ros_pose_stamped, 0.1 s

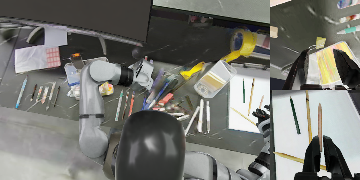R 230 -448 43, 70 -13 -70, -21 -98 -3, 6. L 257 114 46, -1 41 -91, -97 21 11, 40. Camera 64 39 748, 22 4 -98, 18 -98 0
right_pose: {position: {x: 0.2298, y: -0.4476, z: 0.0431}, orientation: {x: 0.916, y: -0.103, z: 0.387, w: 0.027}}
right_gripper: {position: 0.0059}
left_pose: {position: {x: 0.2573, y: 0.1139, z: 0.0462}, orientation: {x: -0.603, y: 0.769, z: 0.170, w: 0.126}}
left_gripper: {position: 0.0399}

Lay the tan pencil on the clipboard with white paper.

right_pose: {position: {x: 0.2231, y: -0.4564, z: 0.0229}, orientation: {x: 0.918, y: -0.114, z: 0.377, w: 0.048}}
right_gripper: {position: 0.0000}
left_pose: {position: {x: 0.2585, y: 0.1233, z: 0.0374}, orientation: {x: -0.604, y: 0.763, z: 0.183, w: 0.138}}
left_gripper: {position: 0.0397}
